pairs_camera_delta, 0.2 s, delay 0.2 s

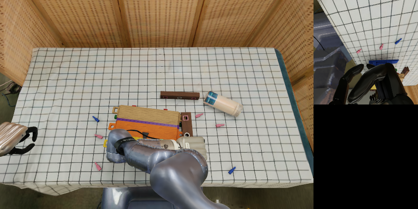R 119 152 694, -4 -14 99, 100 -4 3, 39, tips -23 97 113, -40 130 136, -40 85 90, -52 87 72, -66 87 59. L -430 134 648, 50 40 77, 18 -92 36, 6, tips 13 99 102, 38 109 132, 33 85 81, 45 87 64, 61 89 53. Camera 850, -1 -38 -93

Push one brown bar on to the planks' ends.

R: position x=-3 y=+0 z=+1 rotation rx=-0.1 ry=-0.7 rz=+0.1 grip=+6 thumb thumb_x=+0 thumb_y=+0 thumb_z=+0 index index_x=+0 index_y=+0 index_z=+0 | L: position x=+0 y=+0 z=+0 grip=-2 thumb thumb_x=+0 thumb_y=+0 thumb_z=+0 index index_x=+0 index_y=+0 index_z=+0 ring ring_x=+0 ring_y=+0 ring_z=+0
